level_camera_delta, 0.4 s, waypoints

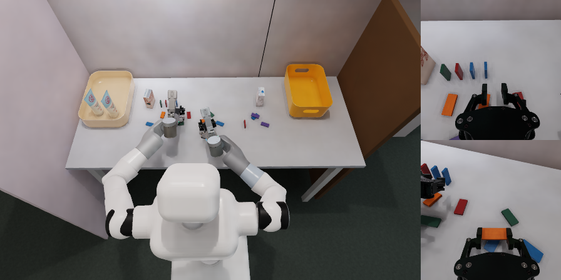R -35 1138 774, -19 45 87, 97 -7 25, 41. L -187 1122 850, 3 52 85, 100 -1 -2, 25. Camera 1184, -1 87 50, 100 1 0

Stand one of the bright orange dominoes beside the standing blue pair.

R515479485530457486459 L548474432483539488501
